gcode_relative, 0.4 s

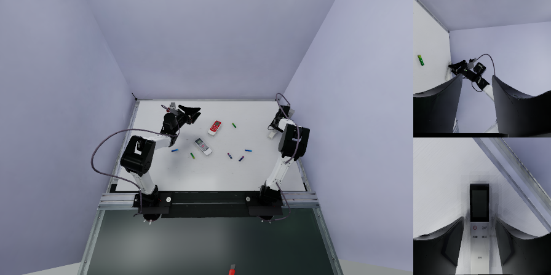R 480 -493 23, 52 -43 -73, -64 -77 0, 45. L 442 57 241, 78 -62 5, -9 -3 100, 44. Camera -171 21 957, 52 -1 -85, -1 -100 1

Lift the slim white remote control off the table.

T1 G91 G1 X0.5 Y0.2 Z-0.2 A0.3 B-0.2 C-0.1 S0.0
T2 G91 G1 X0.0 Y0.0 Z0.0 A0.0 B0.0 C0.0 S44.3
